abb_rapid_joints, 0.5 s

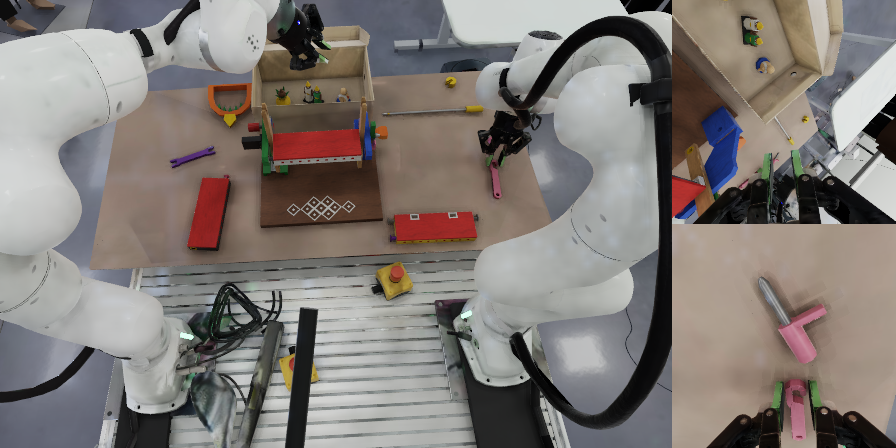R joints -11 4 0 -139 0 129 -2, 410 -490 17, -26 3 -97, -12 -99 0, 29. L joints -17 0 -21 -113 -17 147 -88, 536 -33 300, 33 -50 -80, 81 -29 52, 20. Camera -193 -21 939, 43 -2 -90, -7 -100 -1
T_ROB_R: MoveAbsJ [-11.1,3.8,-0.1,-139.1,0.2,128.9,-1.5], vmax, fine, tool0;
T_ROB_R: g_MoveTo 29.0;
T_ROB_L: MoveAbsJ [-16.6,0.1,-20.7,-113.1,-16.5,147.4,-88.2], vmax, fine, tool0;
T_ROB_L: g_MoveTo 19.7;

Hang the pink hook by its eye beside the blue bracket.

T_ROB_R: MoveAbsJ [-10.7,0.5,-0.2,-136.5,2.2,120.6,-1.0], vmax, fine, tool0;
T_ROB_R: g_MoveTo 0.2;
T_ROB_L: g_MoveTo 19.3;
